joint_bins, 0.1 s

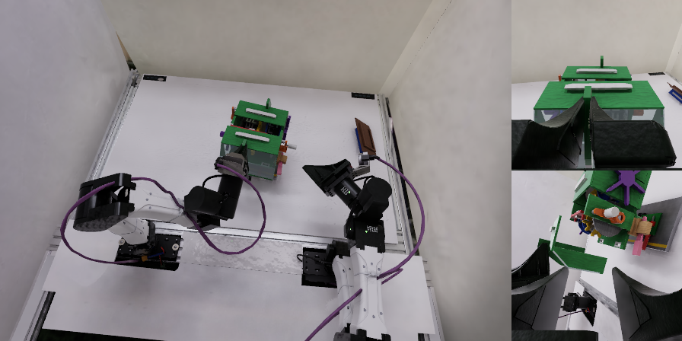R joints -5 26 24 -6 -42 59, 215 -186 244, 78 61 -10, 20 -40 -90, 56. L joints -77 87 40 85 -63 34, 236 13 300, 95 -14 28, -15 -99 1, 8. Camera -161 -50 922, 47 3 -88, 10 -99 2

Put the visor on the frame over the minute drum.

128 128 128 128 128 128 163 128 128 128 127 128 128 0
